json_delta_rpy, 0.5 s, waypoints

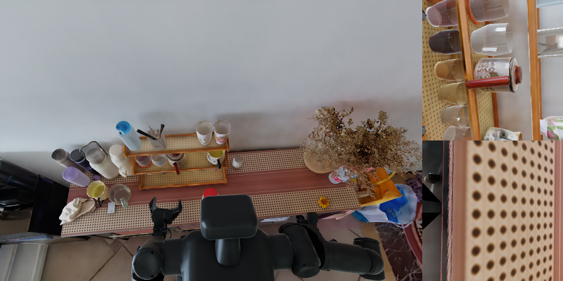R 171 -466 141, 70 4 -72, 6 -100 0, 0. L 250 237 409, 95 -12 -29, -13 -99 -2, 107. Camera 6 55 1490, 44 -3 -90, -4 -100 1

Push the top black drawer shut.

{"right": {"position": {"x": 9.3, "y": -0.6, "z": 2.4}, "rotation": {"roll": 0.1, "pitch": -0.8, "yaw": -0.1}}}
